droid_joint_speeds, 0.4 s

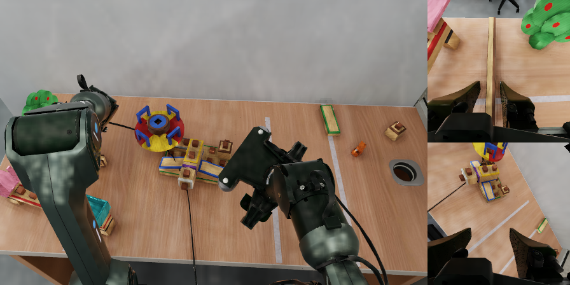R joints 11 51 -35 0 51 -46, 202 -108 143, 46 11 -88, 77 -55 33, 73. L joints 10 109 -60 41 48 -107, 313 328 26, -1 50 -87, 100 0 -2, 38. Camera -112 -31 712, 58 3 -81, 6 -100 0

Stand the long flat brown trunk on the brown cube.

[0.00, 0.00, 0.00, 0.00, 0.00, 0.00, 0.27, -0.01, 0.00, 0.02, 0.02, -0.01, -0.02, 1.00]
